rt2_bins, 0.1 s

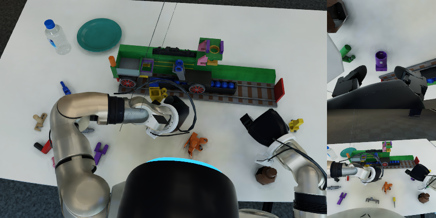R 282 -236 61, 41 -24 -88, 51 86 0, 55, tips -18 46 134, -20 111 132, -51 38 63. L 305 72 70, 65 57 -50, -1 -65 -76, 14, tips 3 69 124, 4 90 130, 43 37 57. Camera -4 10 699, 44 6 -90, 14 -99 0

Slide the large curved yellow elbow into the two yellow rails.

0 128 128 128 128 128 128 114 128 128 128 128 128 128 128 128 128 133 128 128 124 117 120 255 128 128 128 128 128 128 128 128 128
